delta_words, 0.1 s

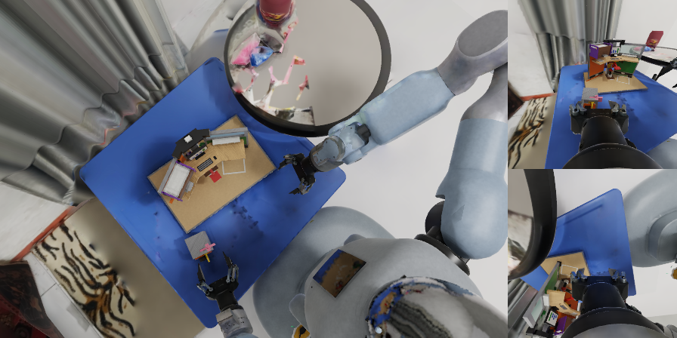R 96 1193 150, -45 87 -20, 41 0 -91, 76. L -121 1205 -80, -36 57 74, 89 -2 45, 78. Camera 1304, 0 99 15, 100 0 0

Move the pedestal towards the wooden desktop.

R right 0 open 1 L left 3 down 16 near 11 tipaway 1 tipleft 1 open 1
